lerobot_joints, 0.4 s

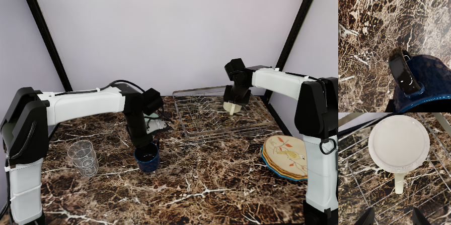R joints 19 122 105 -45 18 34, 514 -288 138, 52 -16 -84, -35 -94 -4, 47. L joints -47 112 94 -65 -2 17, 277 112 114, 10 -6 -99, -90 -44 -6, 6. Camera -179 20 667, 76 -1 -65, -1 -100 0
{"right_j1.pos": 19.0, "right_j2.pos": 121.7, "right_j3.pos": 105.2, "right_j4.pos": -45.2, "right_j5.pos": 18.3, "right_j6.pos": 34.1, "right_grip.pos": 51, "left_j1.pos": -46.7, "left_j2.pos": 112.4, "left_j3.pos": 94.0, "left_j4.pos": -64.7, "left_j5.pos": -2.1, "left_j6.pos": 17.4, "left_grip.pos": 7}

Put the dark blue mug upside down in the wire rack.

{"right_j1.pos": 20.0, "right_j2.pos": 119.8, "right_j3.pos": 111.4, "right_j4.pos": -60.6, "right_j5.pos": -0.6, "right_j6.pos": 42.8, "right_grip.pos": 52, "left_j1.pos": -47.5, "left_j2.pos": 99.2, "left_j3.pos": 81.6, "left_j4.pos": -43.6, "left_j5.pos": -5.2, "left_j6.pos": 29.1, "left_grip.pos": 0}
